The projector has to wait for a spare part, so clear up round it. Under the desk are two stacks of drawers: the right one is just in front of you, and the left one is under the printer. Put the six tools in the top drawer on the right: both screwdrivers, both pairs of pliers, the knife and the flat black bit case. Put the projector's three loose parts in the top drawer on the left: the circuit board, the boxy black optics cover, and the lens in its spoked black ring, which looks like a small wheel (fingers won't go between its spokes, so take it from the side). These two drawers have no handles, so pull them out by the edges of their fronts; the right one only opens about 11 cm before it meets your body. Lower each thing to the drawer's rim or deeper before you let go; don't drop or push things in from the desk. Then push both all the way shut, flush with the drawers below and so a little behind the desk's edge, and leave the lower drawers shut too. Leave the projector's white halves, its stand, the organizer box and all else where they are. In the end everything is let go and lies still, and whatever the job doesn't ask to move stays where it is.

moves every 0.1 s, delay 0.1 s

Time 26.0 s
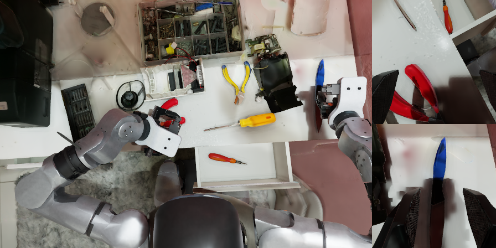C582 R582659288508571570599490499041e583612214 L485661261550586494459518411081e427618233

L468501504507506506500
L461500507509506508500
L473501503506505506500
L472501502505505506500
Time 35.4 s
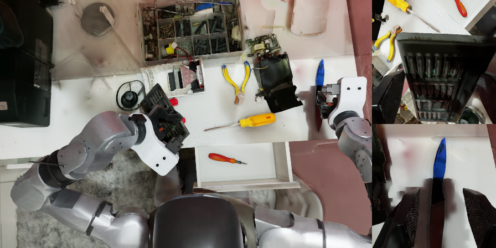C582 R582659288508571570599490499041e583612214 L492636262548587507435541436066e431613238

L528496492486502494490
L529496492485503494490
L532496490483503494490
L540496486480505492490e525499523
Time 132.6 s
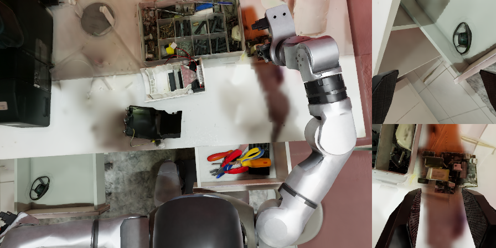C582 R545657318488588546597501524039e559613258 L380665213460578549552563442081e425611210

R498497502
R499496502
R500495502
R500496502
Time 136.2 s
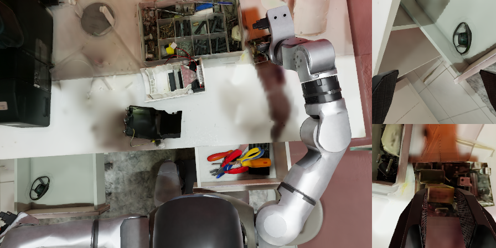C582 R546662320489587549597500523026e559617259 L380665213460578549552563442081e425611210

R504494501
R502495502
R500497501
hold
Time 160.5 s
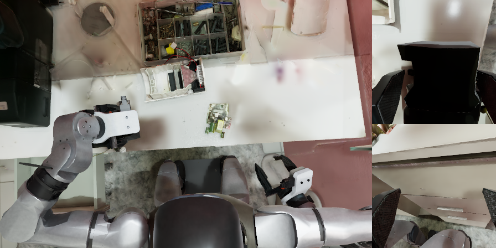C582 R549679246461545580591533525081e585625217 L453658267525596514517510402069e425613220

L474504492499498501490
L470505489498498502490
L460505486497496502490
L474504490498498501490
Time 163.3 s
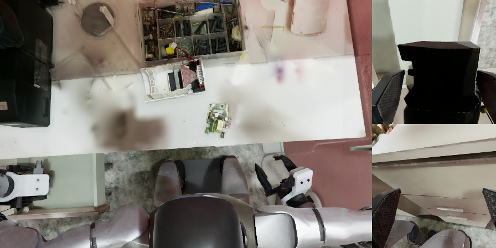C582 R549679246461545580591534525081e585625217 L391672227493599488501488401069e425612210

L513532486500510493490
L517529490500509492490
L519531493500509491490
L520532496501510491490
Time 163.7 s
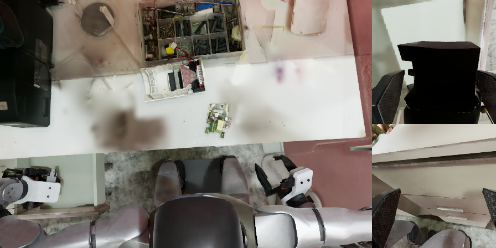C582 R549679246461545580591534525081e585625217 L396682227501600493487493401069e424615212

L518529495501509493490
L515530496502511494490
L513534498503512495490
L509529496501510496490
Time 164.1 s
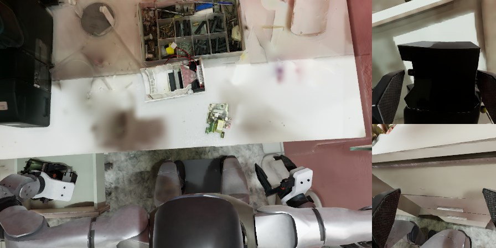C582 R549679246461545580591534525081e585625217 L404695232511599500470504405069e423620216

L503528497502511498490
L502532500504513499490
L499524496502509500490
L494520495502508502490
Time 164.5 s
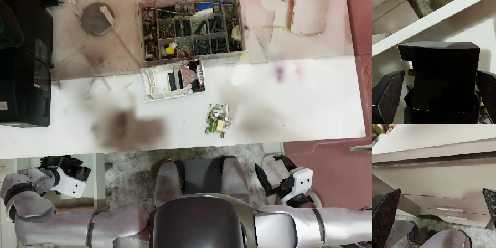C582 R549679246461545580591534525081e585625217 L407704235515599505457511410069e423626220

L492520496503508502490
L492522496503509502490
L491519495503508502490
L492511492500504502514
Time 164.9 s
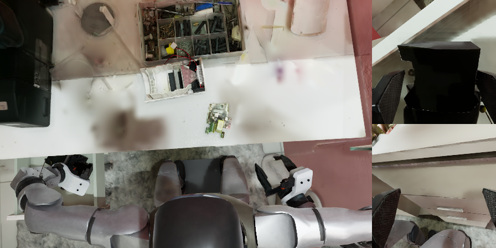C582 R549679246461545580591534525081e585625217 L406711239516598513448519417069e423632223

L493505488498501502514
L494501486496500501512
L495502485496500501500
L495501484495500502500e499502493
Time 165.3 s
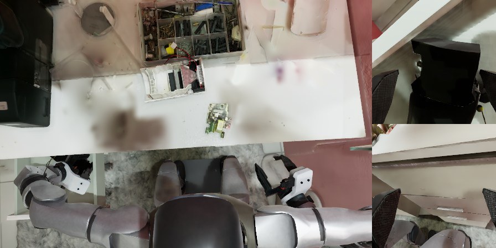C582 R549679246461545580591534525081e585625217 L406712240516598514447520418081e423634224

L495501485496500502500
L497500493
L496476495501499500500
L494454491502498500500
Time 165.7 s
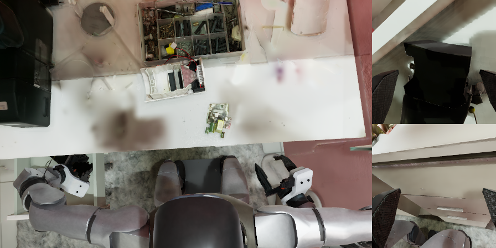C582 R549679246461545580591534525081e585625217 L404710237514598512447518417081e423630221

L496440491505498499486
L501441493507499498486
L499440495509498498480
L498439497510497498486
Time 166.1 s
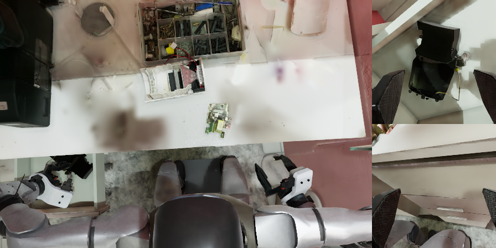C582 R549679246461545580591534525081e585625217 L401687235513596523452526416062e424616213

L495438498511496499478
L492436498511495500484
L494459498507497501492
L497481498e504492502
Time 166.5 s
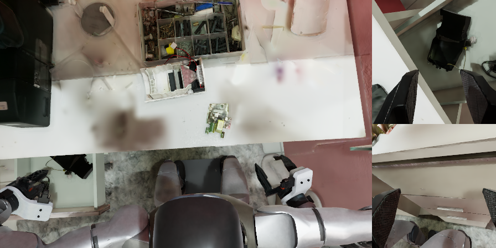C582 R549679246461545580591534525081e585625217 L399666234512592537458539418040e426609208

L499495500e502495504
L500497504
L501496509503502501500
L500498504
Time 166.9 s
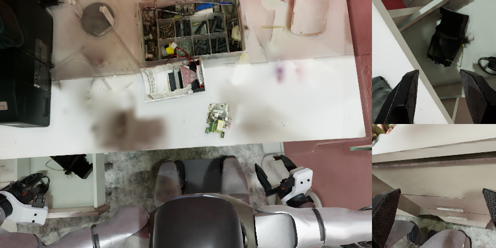C582 R549679246461545580591534525081e585625217 L399666233512592537457538418040e427607208

L499498501
hold
hold
hold
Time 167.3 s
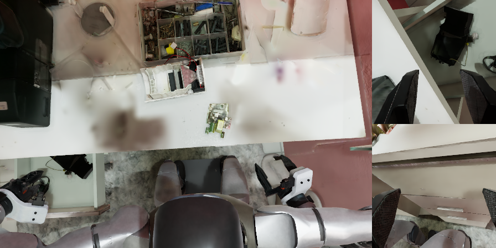C582 R549679246461545580591534525081e585625217 L399665234512592538457539419040e427607208

hold
hold
hold
L508501512501502498500
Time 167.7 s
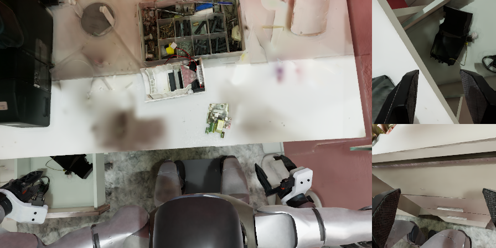C582 R549679246461545580591534525081e585625217 L399665234512592537457538418040e427607208

L516502526503504497500
L524502537506506494500
L521502531506505494500
L522501530506505495500
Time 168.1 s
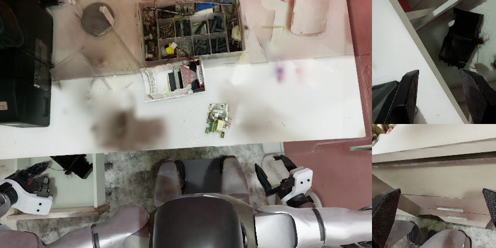C582 R549679246461545580591534525081e585625217 L403666242516591539454542421040e427608209

L526500532505506495500
L531500537506507493500
L524499529505505494500
L526498528505505494500
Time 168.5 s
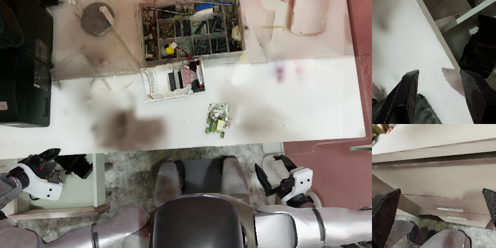C582 R549679246461545580591534525081e585625217 L411667252523588541451547426040e426609210

L531498529504506494500
L537498533504508493500
L529497526504506495500
L530496524503505495500
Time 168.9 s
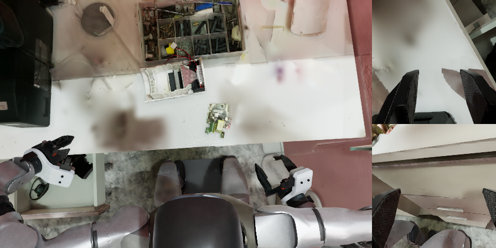C582 R549679246461545580591534525081e585625217 L420667259529586541449550430040e426610211

L535496524502506494500
L542494527503507493500
L533494521503506494500
L534493519502506495500
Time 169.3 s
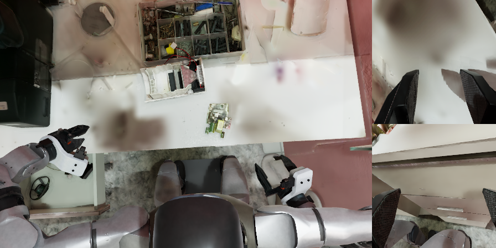C582 R549679246461545580591534525081e585625217 L430668265535586538447552433040e425612213

L539493519501507494500
L546491521501508493500
L535491517501505495500
L536490514500505495500
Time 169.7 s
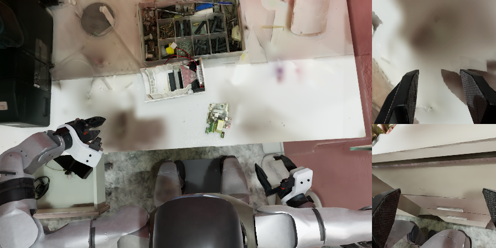C582 R549679246461545580591534525081e585625217 L441667270541585534445553435040e424615215

L541491512499506495500
L548490513498508494500
L537490509499506495500
L536489507499505496500
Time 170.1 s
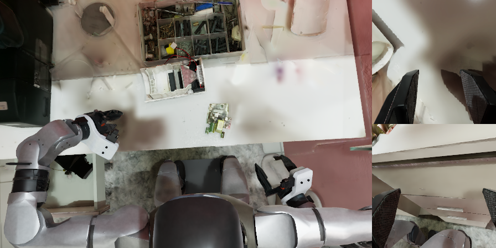C582 R549679246461545580591534525081e585625217 L453667273545585528442551436040e423620220

L541490505498506496500
L550489506497508495500e501523521
L537490504497506496500e502519517
L536487503498504497500
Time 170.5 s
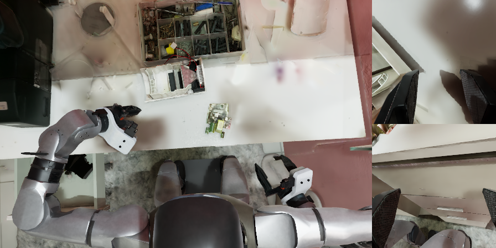C582 R549679246461545580591534525081e585625217 L465667274549585520440550437040e424625225

L538486503497503498500
L548487501495505497500
L535491499496504498500
L533491498495502499500
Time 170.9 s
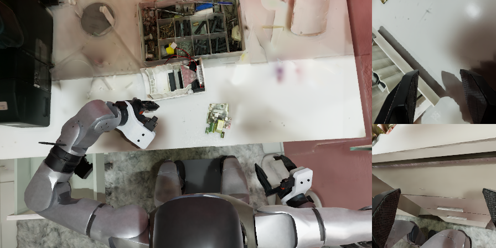C582 R549679246461545580591534525081e585625217 L477664276550585515439547436040e426629233

L538490497494500500500
L546489497492500499500
L533492496494500500500
L532491496493497501500
